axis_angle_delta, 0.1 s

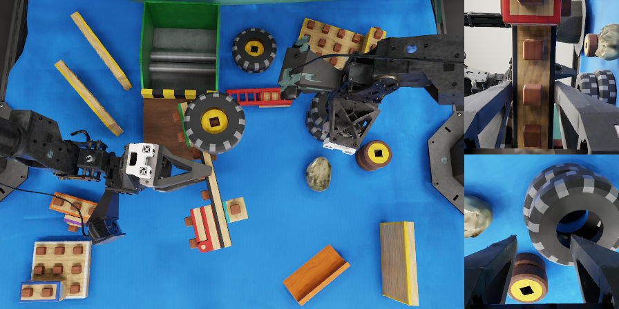R 62 -178 90, 0 0 -100, 96 -27 0, 39. L -46 47 141, -10 -100 1, 2 -2 -100, 31. Camera -134 11 681, 21 -2 -98, 1 -100 2

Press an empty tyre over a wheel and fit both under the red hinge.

right position: 0.0 -0.7 -1.7; rotation: -0.98 0.19 -0.04 2.1; gripper: 3.9
left position: 0.2 0.1 0.9; rotation: -0.77 0.64 0.00 2.0; gripper: 1.7
